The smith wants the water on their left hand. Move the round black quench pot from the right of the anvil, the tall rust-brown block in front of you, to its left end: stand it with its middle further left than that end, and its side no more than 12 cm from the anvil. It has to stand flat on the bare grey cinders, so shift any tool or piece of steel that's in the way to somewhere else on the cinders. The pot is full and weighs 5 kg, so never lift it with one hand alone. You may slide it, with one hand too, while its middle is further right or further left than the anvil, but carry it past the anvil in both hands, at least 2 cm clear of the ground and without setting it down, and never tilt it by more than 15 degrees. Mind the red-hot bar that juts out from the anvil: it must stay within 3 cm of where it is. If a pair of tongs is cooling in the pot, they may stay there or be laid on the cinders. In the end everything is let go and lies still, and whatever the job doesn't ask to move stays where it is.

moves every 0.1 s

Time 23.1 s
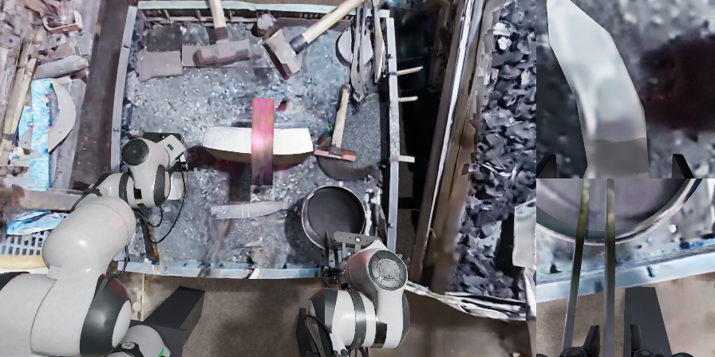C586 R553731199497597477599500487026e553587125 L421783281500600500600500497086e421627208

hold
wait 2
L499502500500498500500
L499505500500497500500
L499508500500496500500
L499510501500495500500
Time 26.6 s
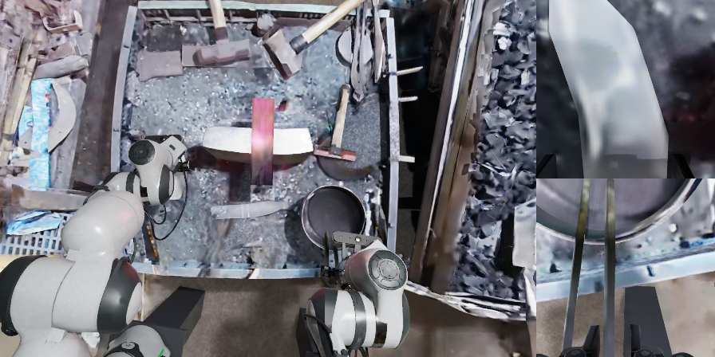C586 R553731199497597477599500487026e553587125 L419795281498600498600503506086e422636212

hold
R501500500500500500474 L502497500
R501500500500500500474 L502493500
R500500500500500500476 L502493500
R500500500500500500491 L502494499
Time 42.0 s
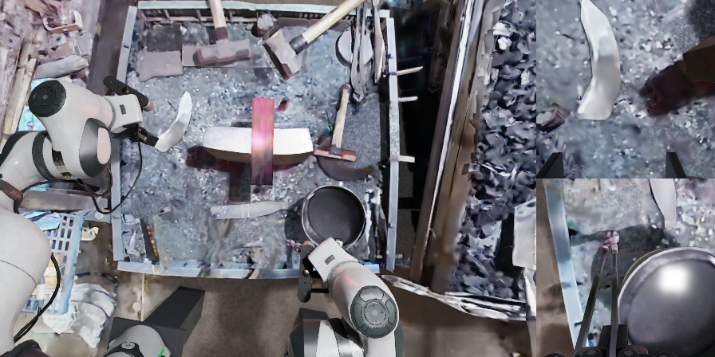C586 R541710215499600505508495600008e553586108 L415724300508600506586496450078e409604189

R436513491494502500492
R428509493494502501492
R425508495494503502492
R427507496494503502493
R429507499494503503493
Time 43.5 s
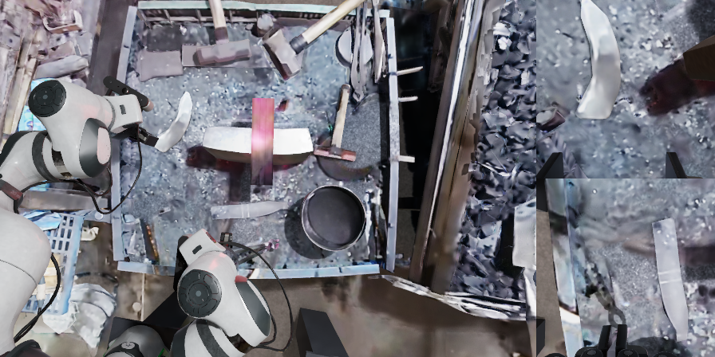C586 R475715217499600501508499600008e540590134 L414724300508600505586496450078e409604189

R437511511
R438514511
R438516511
R439518511
R439520511
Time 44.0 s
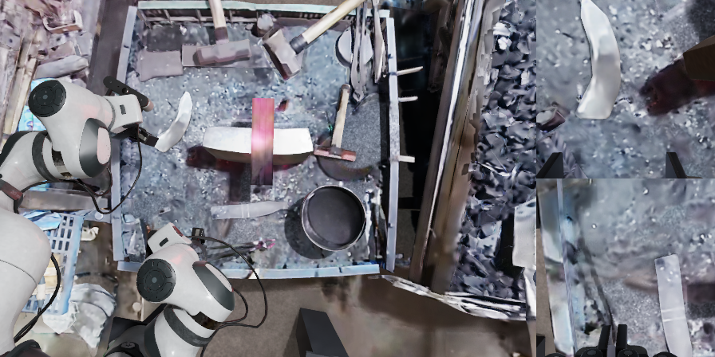C586 R456724219500600500508500600008e532598149 L414724300508600505586496450078e409604189

R440523511
R442525511
R444528512
R447530512
R449532513
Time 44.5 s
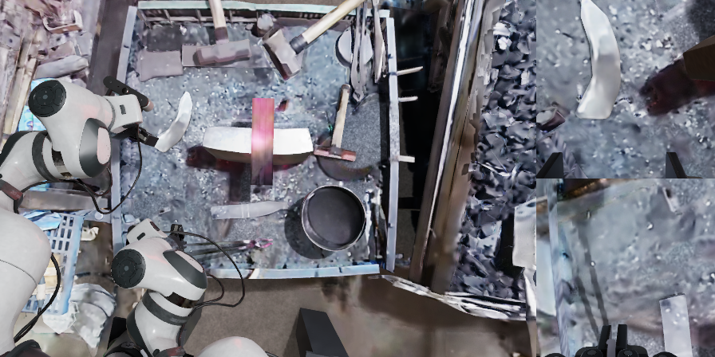C586 R439738220500600499508501600008e522609160 L414724300508600505586496450078e409604189

R451533512
R454535512
R455536512
R458538511
R460539511
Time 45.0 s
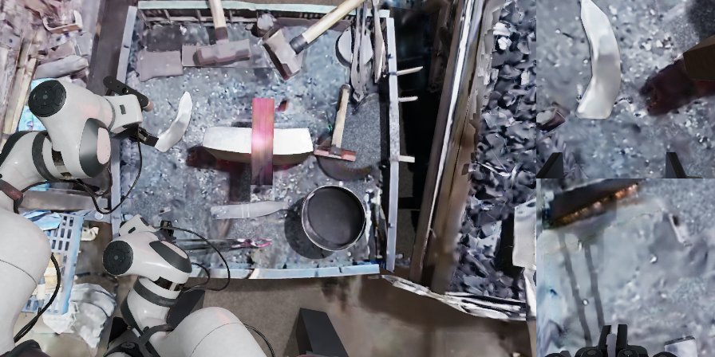C586 R427755221500600498508502600008e511624167 L414724300508600505587496450078e409604189

R463541510
R465542510502502501493
R469543510502502501493
R471543510502503501493
R475539510502503501493
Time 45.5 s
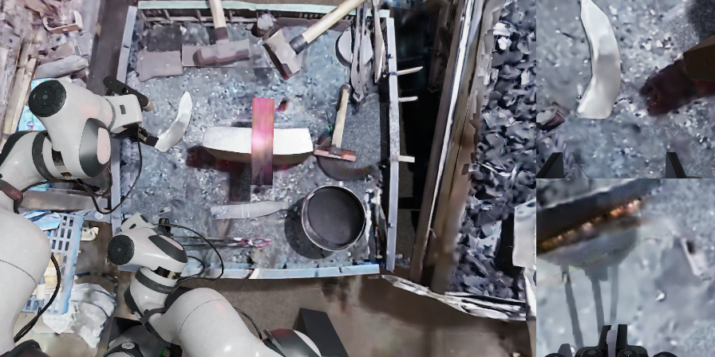C586 R419774222499600498507502600008e503640171 L414724300508600505587496450078e409604189

R479535509502503500493
R482528508502502500493
R484522508502502500493
R486515508502502500493
R487510508502502500493
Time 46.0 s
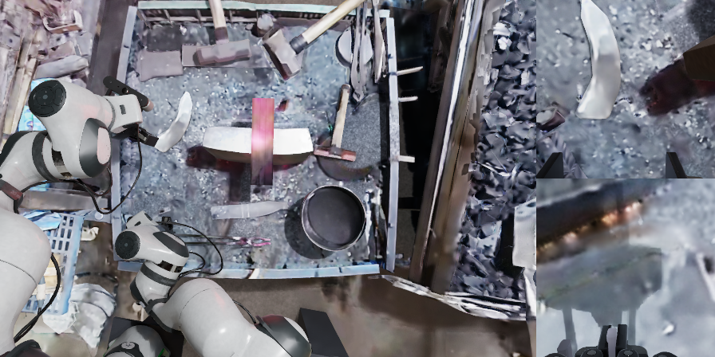C586 R417788222500600498508502600008e499652172 L414724300508600505587496450078e409604189

R488505507502502500493
R489502506502502501493
R489497505502502501493
R489494505
R490492505
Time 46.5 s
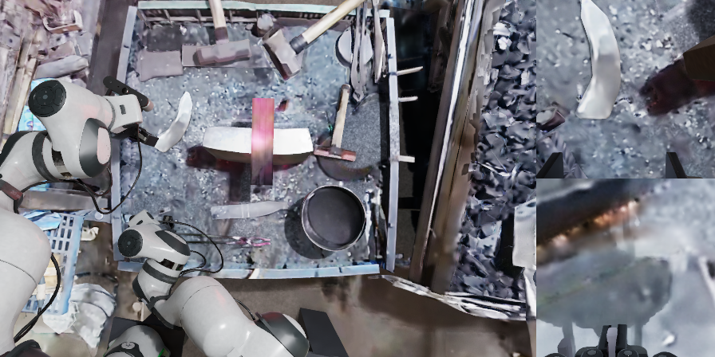C586 R417791223499600498508502600008e499655172 L414724300508600505587496450078e409604189

R490492504
R490492504
R490492504
R491492504
R493494502
R497497500
hold
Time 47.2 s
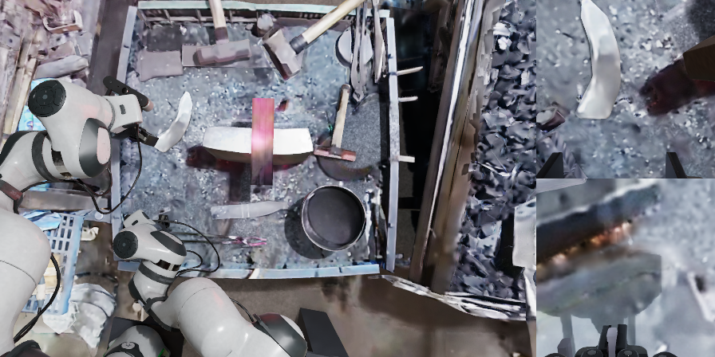C586 R413789224498600500509500600008e498655172 L415723300508600505587496450078e409604189

R503501499
R504501499
R504501499
R504501499
R504501499
R503501499
R503500499
hold
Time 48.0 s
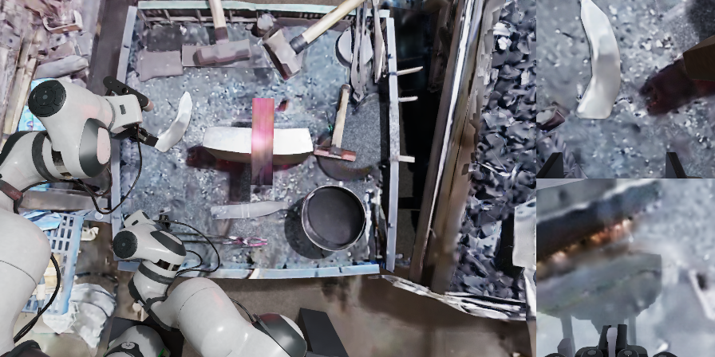C586 R414789224499600500510501600008e498656172 L415724300508600505587496450078e409604189

hold
hold
R501498500500500500517 L500500500500500500467
R501496500500500500517 L500500500500500500467
R501490500500500500517 L500500500500500500468
R500483500500500500506 L500500500500500500485
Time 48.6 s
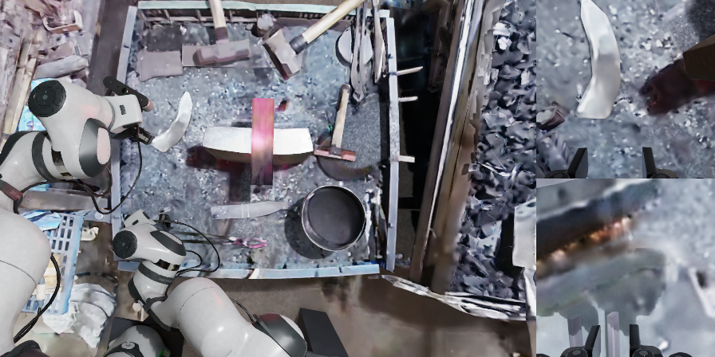C586 R414789224499600500510501599025e498655172 L414724300508600505587496450044e409604189

R500469500
R501457499
R511445496500502500500
R522437492499505501500
R545438488498512501500
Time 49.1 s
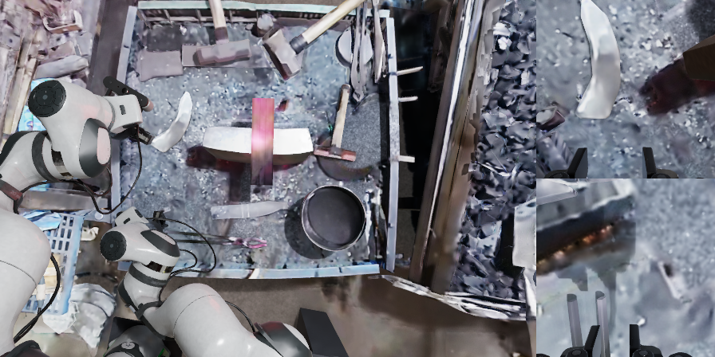C586 R415774227500600503514498599025e501644170 L414724300508600505587496450044e409604189

R565441485498518502500
R578445483498524502500
R584449481498527504500
R584452480499529504500
R581453481500530504500
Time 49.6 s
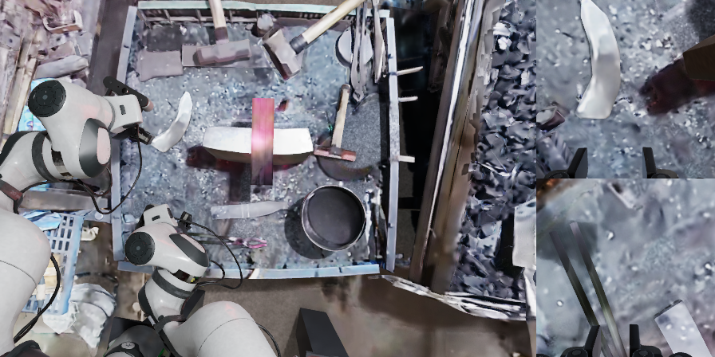C586 R440755228500600502545498590025e515620166 L414724300508600505587496450044e409603189

R576456482501531504500 L505497498
R572457482501531504500 L509493496
R568460484501531504500 L520485492
R567462485502531505500 L528478487
R566465487502532505500 L539471482
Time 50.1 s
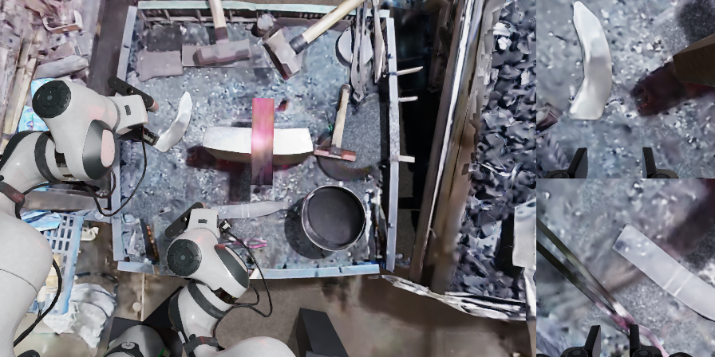C586 R467741226500600502577498564025e529602155 L420720298508600505587496450044e411602186

R566467488503532505500 L546466478
R566469489503532504500 L555464473
R565469490503531504500 L561464469
R565471491503531505500 L566468467500502500500
R565472491503531505500 L569472466
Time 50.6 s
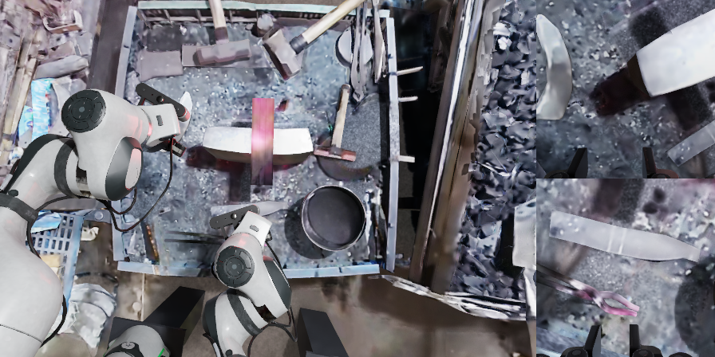C586 R492731225500600504596498528024e539593142 L443706288508600505586495450044e415596176

R567474492503531505500 L570480466
R568475492503532504500 L571485467
R570476491503532504500 L571492467
R572477491503532504500 L572496468500502501500
R575477490503531504500 L572501468
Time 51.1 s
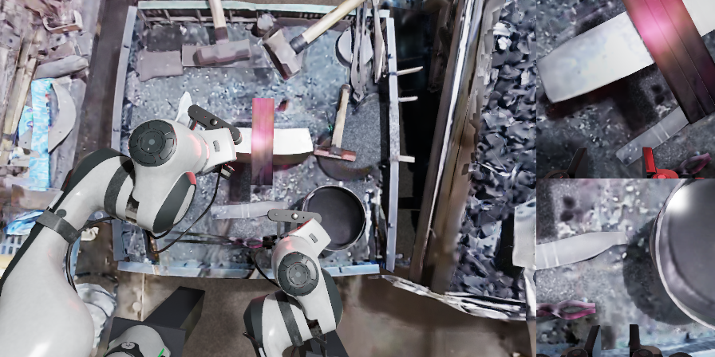C586 R520724226501600506599500487024e548588131 L473701274508600505586495449044e420593169

R578476490503531504500 L572503469
R580478491503529504500 L573507471
R581480492503528504500 L573511473
R581487493503522503500 L575519476501502500500
R581493495502517503500 L577525480
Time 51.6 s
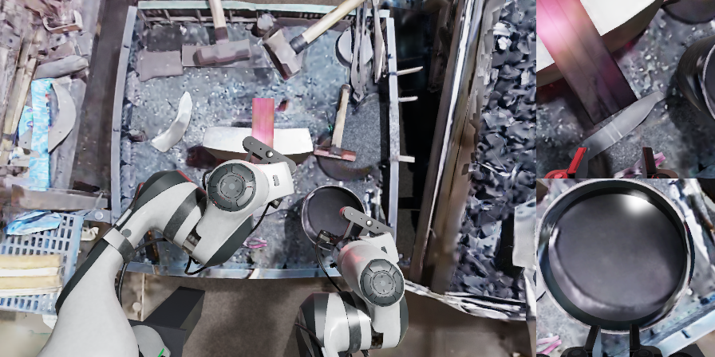C586 R552718225501600508588503452024e555587122 L499703259507600504585496448044e426594167

R574504496502509502500 L578535484
R567513498502503501500 L578542487
R546526500 L570550493
R528538503502498501500 L562555497
R511542504502497501500 L549554504
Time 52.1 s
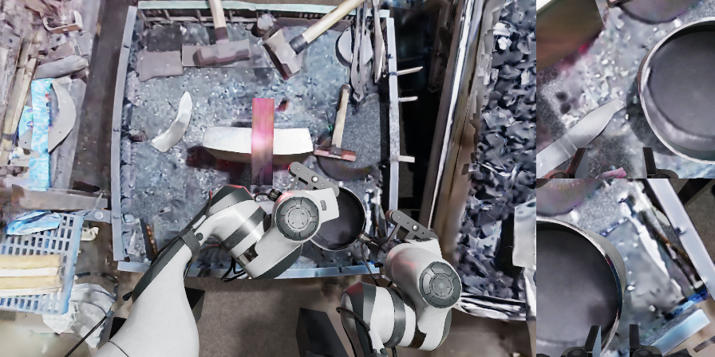C586 R574723224501600508584503445024e558587125 L522717249507600505585497447044e436600172

R502541505502497501500 L539552508
R500531505502498501500 L529543511
R499522505502498501500 L522536513
R498511505503498501500 L517526513
R497504506504498501500 L514519513
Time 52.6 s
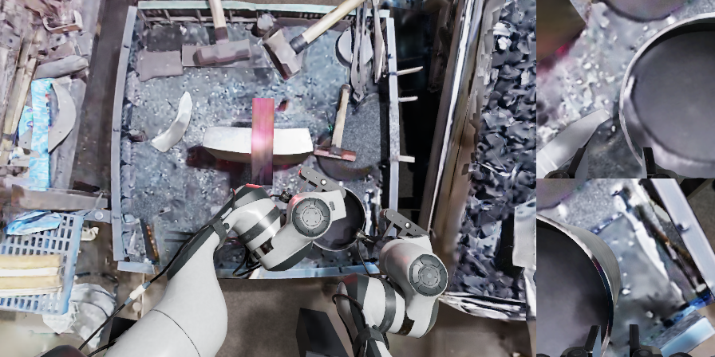C586 R575733224502600506584502445024e558589134 L528731248507600504585496447044e443607178

R497500506504498501500 L513512512
R496500506504498502500 L512507511
R496500505503498502500 L512505511
R496500505503497501500 L511505511
R497501503503498501500 L511506510
